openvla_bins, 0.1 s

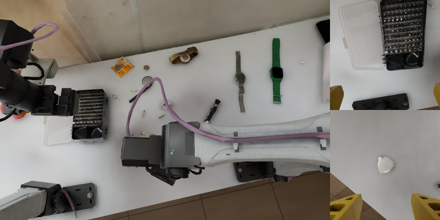R 14 138 580, -4 33 94, 45 -84 31, 51. L -276 -6 531, 1 23 97, 100 1 -2, 94. Camera 689, 0 -31 -95

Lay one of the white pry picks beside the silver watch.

128 130 136 128 129 128 135 128 128 128 127 128 128 255
